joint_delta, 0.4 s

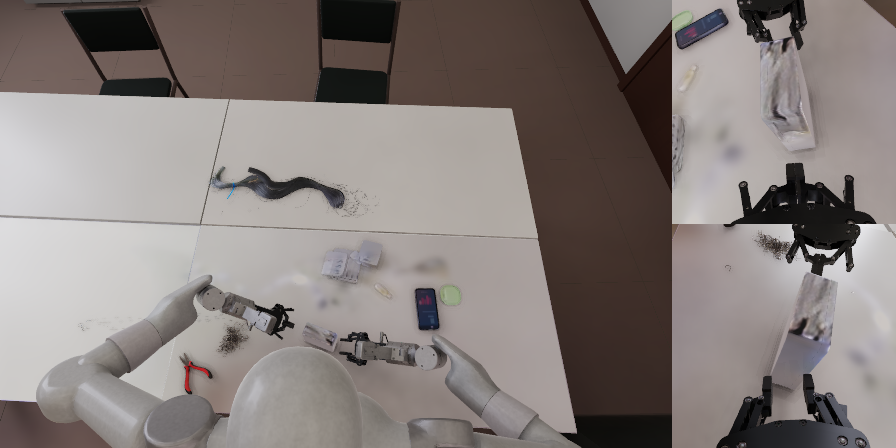R joints -5 62 -44 -113 11 -8 30, 234 -58 84, 14 85 -51, 98 -3 22, 29. L joints -46 61 83 -94 -22 -20 -48, 290 110 87, -13 -78 -62, -92 32 -22, 0. Camera 59 -44 1232, 45 2 -90, 4 -100 -1

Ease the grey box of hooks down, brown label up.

R458520512496551485457541 L476526486563464440434569
